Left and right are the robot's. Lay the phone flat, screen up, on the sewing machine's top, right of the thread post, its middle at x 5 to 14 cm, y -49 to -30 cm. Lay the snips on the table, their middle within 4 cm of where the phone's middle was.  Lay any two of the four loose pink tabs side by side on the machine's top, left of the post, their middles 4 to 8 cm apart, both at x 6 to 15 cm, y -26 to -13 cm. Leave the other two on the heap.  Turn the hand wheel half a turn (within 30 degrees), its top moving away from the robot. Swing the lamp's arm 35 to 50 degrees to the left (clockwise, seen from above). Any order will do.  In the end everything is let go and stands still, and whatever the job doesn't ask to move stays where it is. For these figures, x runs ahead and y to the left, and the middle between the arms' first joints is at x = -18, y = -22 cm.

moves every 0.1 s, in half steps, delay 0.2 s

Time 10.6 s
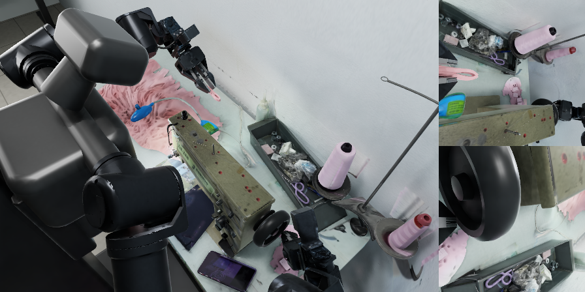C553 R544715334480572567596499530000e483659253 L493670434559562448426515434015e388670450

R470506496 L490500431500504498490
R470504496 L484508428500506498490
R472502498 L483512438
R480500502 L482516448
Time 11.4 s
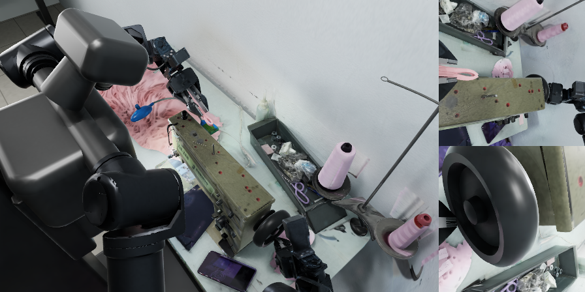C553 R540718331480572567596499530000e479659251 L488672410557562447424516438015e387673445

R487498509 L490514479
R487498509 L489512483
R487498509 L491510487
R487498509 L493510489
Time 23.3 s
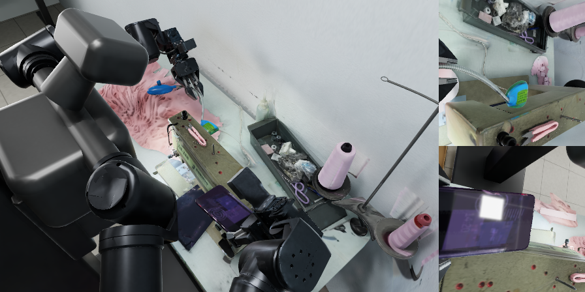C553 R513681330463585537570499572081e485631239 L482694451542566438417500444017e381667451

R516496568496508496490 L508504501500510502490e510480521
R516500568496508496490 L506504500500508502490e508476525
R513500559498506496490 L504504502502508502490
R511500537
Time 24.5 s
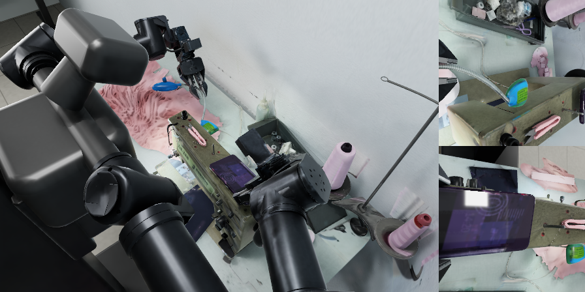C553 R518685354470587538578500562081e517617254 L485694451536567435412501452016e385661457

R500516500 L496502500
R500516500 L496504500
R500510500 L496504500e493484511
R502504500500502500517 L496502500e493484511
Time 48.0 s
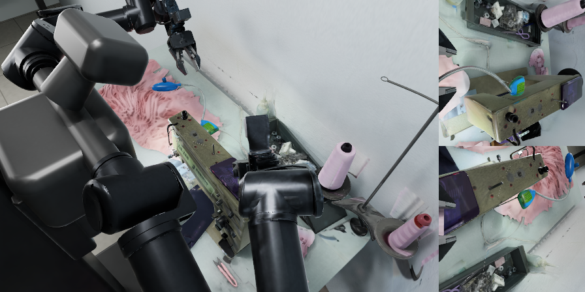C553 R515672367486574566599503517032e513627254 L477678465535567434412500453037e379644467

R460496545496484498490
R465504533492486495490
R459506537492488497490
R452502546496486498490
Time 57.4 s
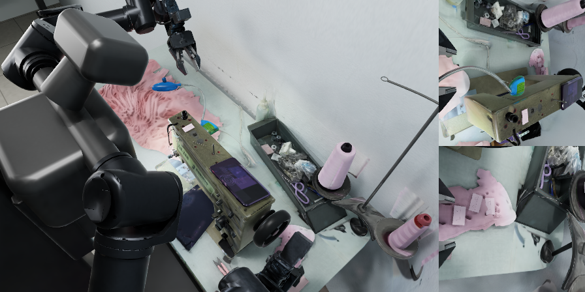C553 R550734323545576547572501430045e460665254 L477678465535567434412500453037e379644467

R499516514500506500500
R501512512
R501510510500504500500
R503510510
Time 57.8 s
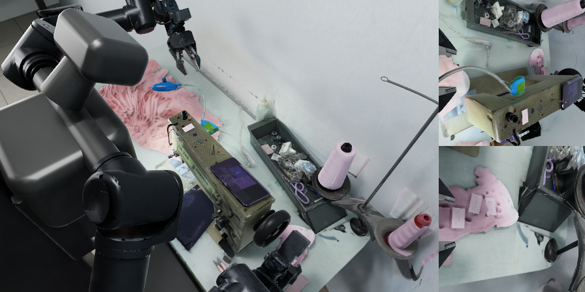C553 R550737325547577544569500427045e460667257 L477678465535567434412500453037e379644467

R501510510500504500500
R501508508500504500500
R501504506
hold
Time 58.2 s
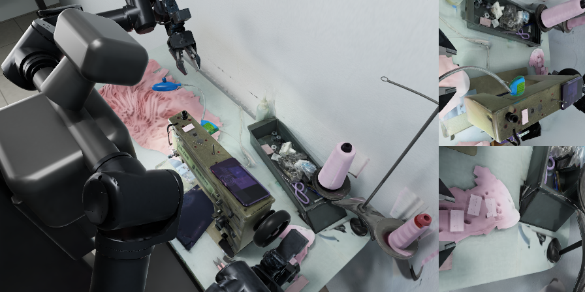C553 R550739326548577543567500426045e460669259 L477678465535567434412500453037e379644467

hold
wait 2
R511516509
R522532520
R530534529
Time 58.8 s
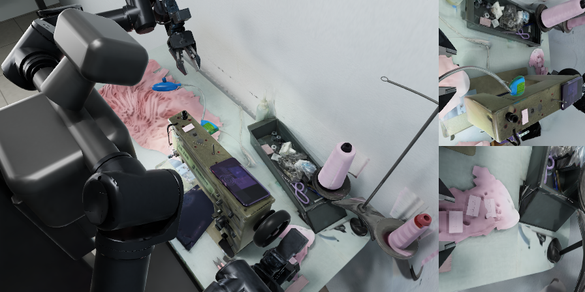C553 R550740327548577543566500425045e460670260 L477678465535567434412500453037e379644467

R532526529
R523512518
R515512511
R509520507
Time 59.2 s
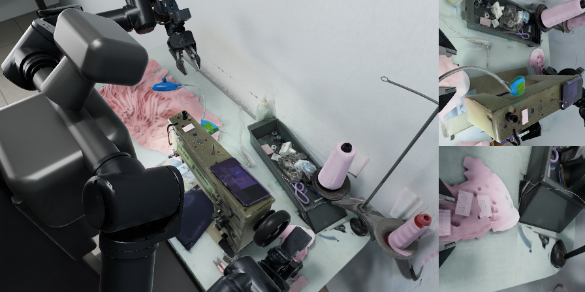C553 R555747331548577542566500425045e465674264 L477678465535567434412500453037e379644467

R504514504
hold
R500500502500500500460
R500500502500500500460
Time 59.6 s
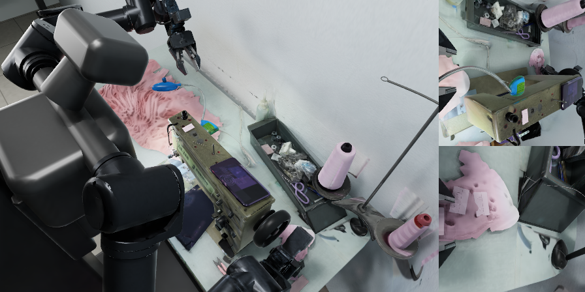C553 R556750332548577542566500425045e466675266 L477678465535567434412500453037e379644467

R498500500500500502465
R498500500500500502468
R500500500500500500468
R500500500500500500468
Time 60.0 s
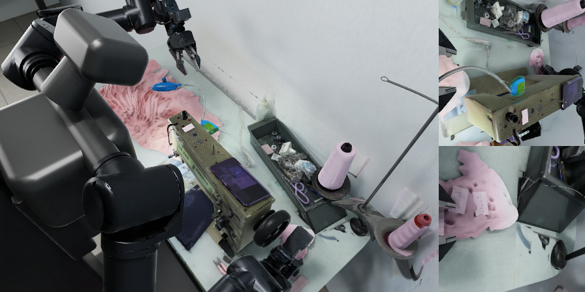C553 R556749332548577542566500425032e466675266 L477678465535567434412500453037e379644467

R500492498
R498484498
R496474496
R497466494
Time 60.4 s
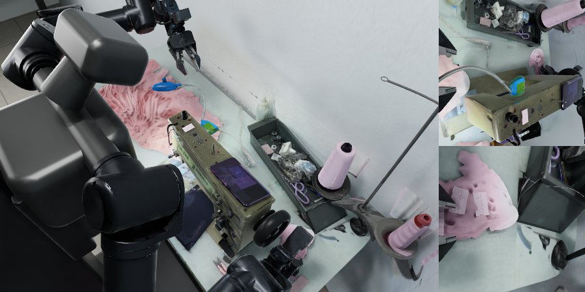C553 R556749332548577542566500425032e466675266 L477678465535567434412500453037e379644467

R500476494
R502490496
hold
hold
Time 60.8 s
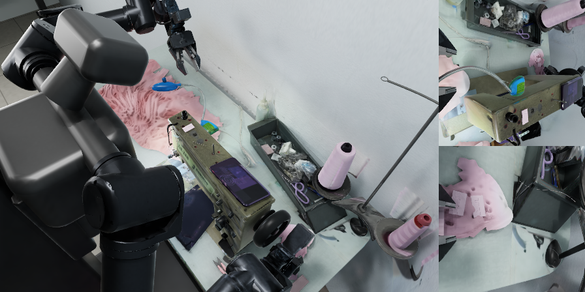C553 R555744332548577543566500425032e466673264 L477678465535567434412500453037e379644467

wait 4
R504470494500488500490
R509440489502476500490
R515404485500468500490
R509390485498464502490
R511380491496462500490
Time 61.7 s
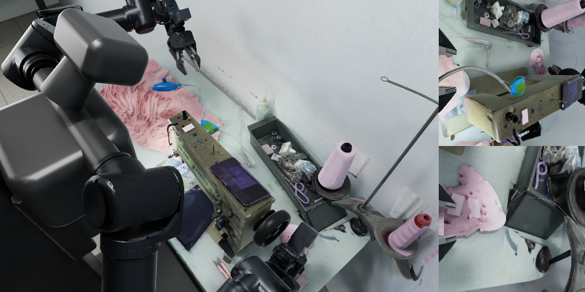C553 R556736331541577549574502433032e470669259 L477678465535567434412500453037e379644467

R507382491496464500490
R502380498496464500490
R498382502496466500490
R487386517496466498490e547450486
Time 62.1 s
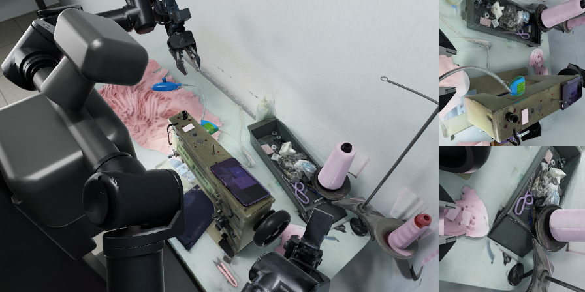C553 R556712330525578557589504455032e480656249 L477678465535567434412500453037e379644467

R476390528494468498490
R458404547494468498490
R449414560496468498490
R445442558498474498490
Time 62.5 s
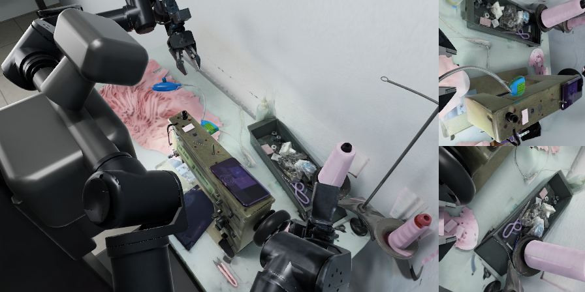C553 R551690334510580559597504477032e490646246 L477678465535567434412500453037e379644467

R452462550500480496490
R450474548500482496490
R469482534500488496490
R469482536500488498490
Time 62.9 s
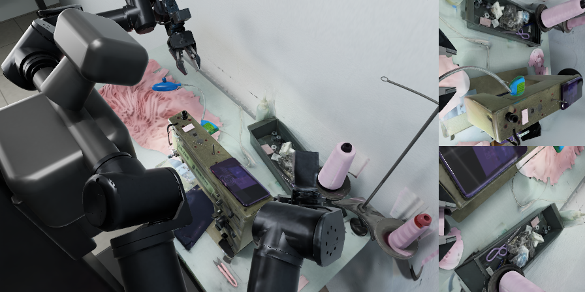C553 R540680344501581559600503494032e499642248 L477678465535567434412500453037e379644467

R456484543500486500490
R450480550500484496490
R473484532500490496490e533470511
R475482534500490496490e537454509
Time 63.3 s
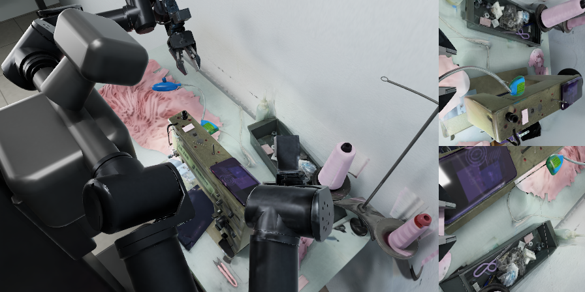C553 R531678352495581558600503503032e505640251 L477678465535567434412500453037e379644467

R465488539498488498490
R456484547500484498490
R460482549500484498490
R460484549500484496490
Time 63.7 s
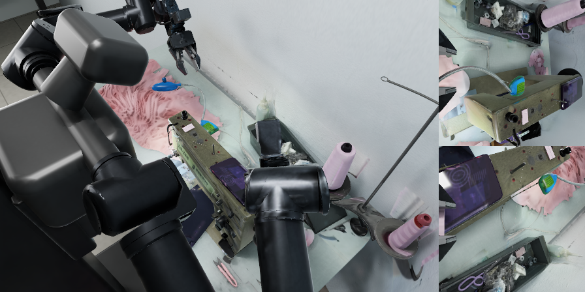C553 R522675360491582557599503512032e513633255 L477678465535567434412500453037e379644467

R471488536497486494490
R457476559502482496490e530248575
R446468574506478497490e529188591
R452472566502482494490e518162596
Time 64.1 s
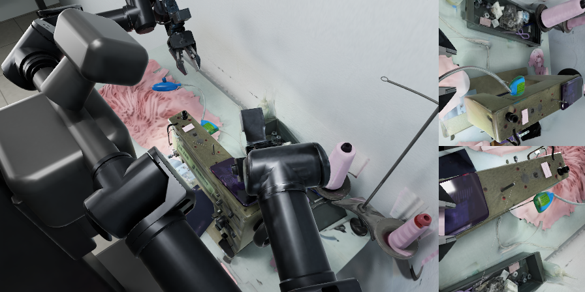C553 R514675366485583554598503521032e522625261 L477678465535567434412500453037e379644467

R450474570500480494490e512152617
R443474578500478494490e506146639
R443476578499476492490e496146650
R443482580497476490490e486148665
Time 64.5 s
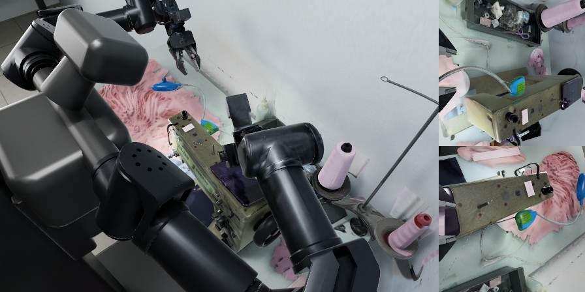C553 R505672375479581555595504530032e529620270 L477678465535567434412500453037e379644467

R447490580495476488490e473158676
R456498575493478485490e459180679
R470518568493480483490e449220678
R489538559492482479490e444278672
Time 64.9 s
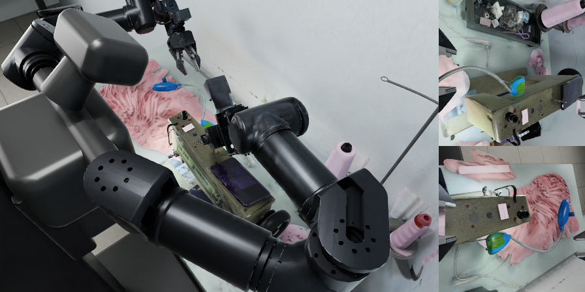C553 R492669388469578554590506544032e535604286 L477678465535567434412500453037e379644467

R508548551492486477490e448352648
R518534526495492484490e469440580
R495528516500494496490
R491534513500494498490
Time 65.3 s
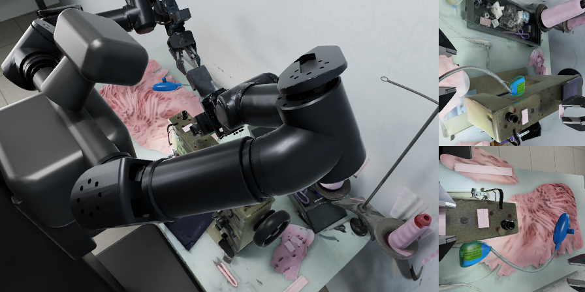C553 R485674399468582548584501554032e531576312 L477678465535567434412500453037e379644467

R487536511498494500490
R489530509
R491524507500496500490
R492518505
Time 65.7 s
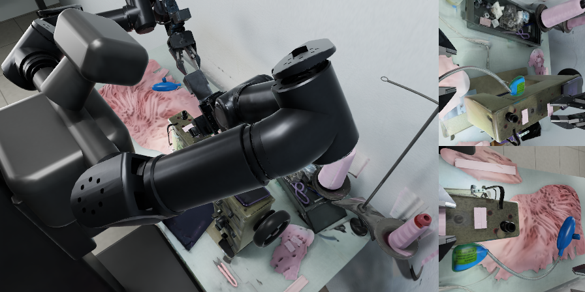C553 R484680401467582547582500557032e531577320 L477678465535567434412500453037e379644467

R496516504
R500516502
R502516502
R500514502
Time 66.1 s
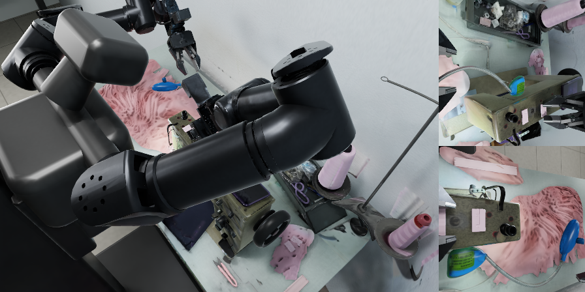C553 R483684402467582546581500559032e532580323 L477678465535567434412500453037e379644467

R500512502
R500508500500500500514
R502504500500500500514
R500502502500500500512
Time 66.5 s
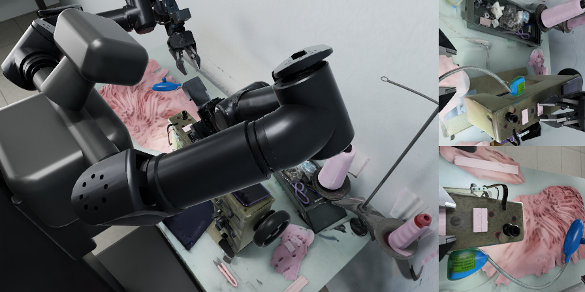C553 R483686402467582546581500559033e532581324 L477678465535567434412500453037e379644467

hold
hold
hold
hold
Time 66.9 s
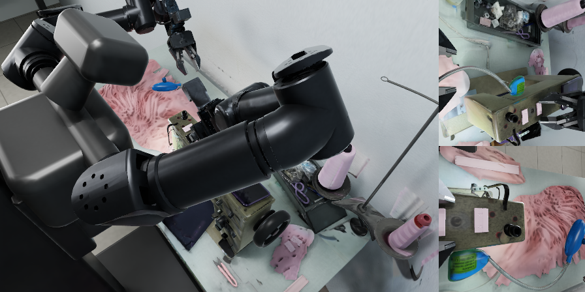C553 R483686402467582546581500559045e532582324 L477678465535567434412500453037e379644467

hold
hold
hold
hold
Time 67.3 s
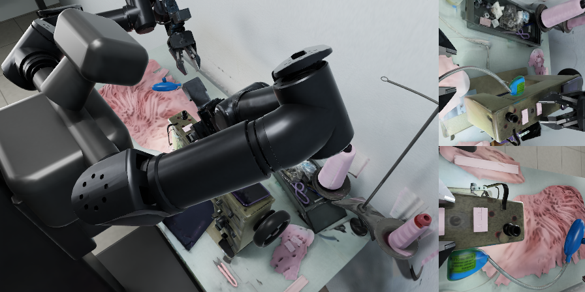C553 R483686402467582546581500559045e532582324 L477678465535567434412500453037e379644467

hold
hold
hold
hold
R504480496
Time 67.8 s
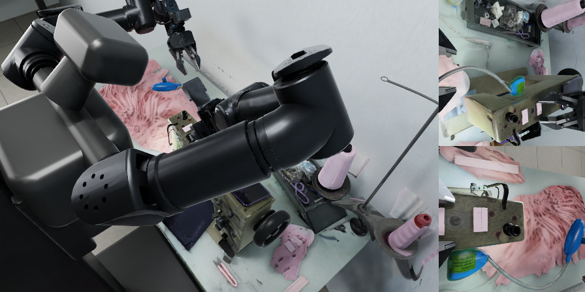C553 R483686402467582546581500559045e532581324 L477678465535567434412500453037e379644467

R506460495
R513444493
R515436493
R517440493
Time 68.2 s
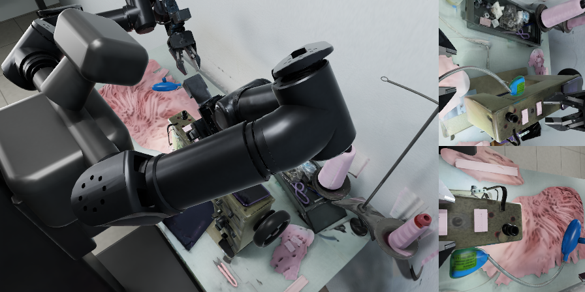C553 R483682401466582545581501559045e532579321 L477678465535567434412500453037e379644467

R514446495e496486453
R508468499e501498470
R502484502
hold
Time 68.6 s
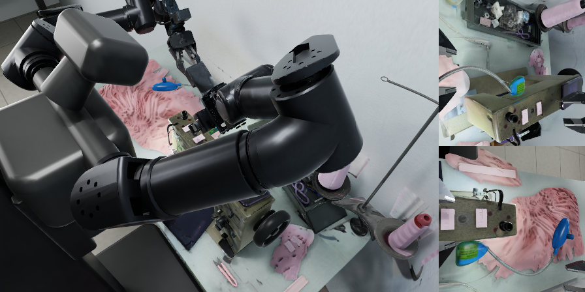C553 R486672400467582546581500559045e530574314 L477678465535567434412500453037e379644467

hold
hold
hold
hold
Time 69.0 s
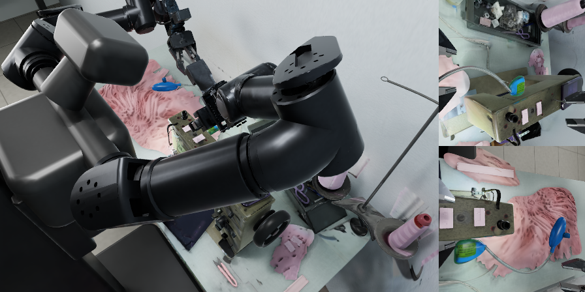C553 R486671400467582546581500559045e530574312 L477678465535567434412500453037e379644467

hold
hold
hold
hold
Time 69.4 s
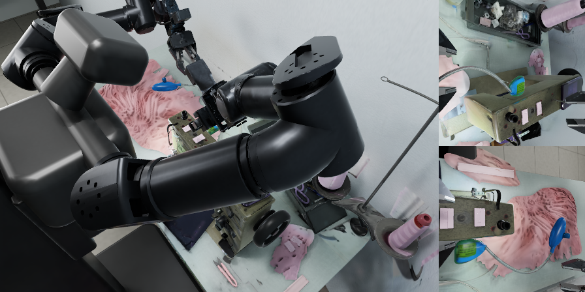C553 R486671400467582546581500559045e530574312 L477678465535567434412500453037e379644467

hold
hold
hold
hold
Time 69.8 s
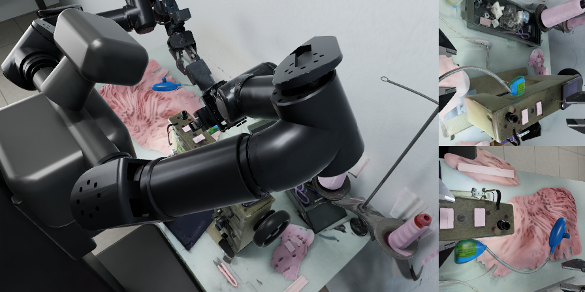C553 R486671400467582546581500559045e530574312 L477678465535567434412500453037e379644467

hold
hold
hold
hold
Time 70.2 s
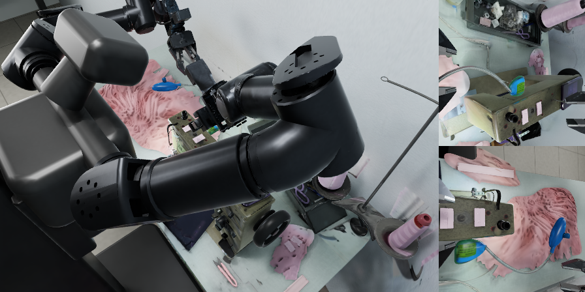C553 R486671400467582546581500559045e530574312 L477678465535567434412500453037e379644467

done
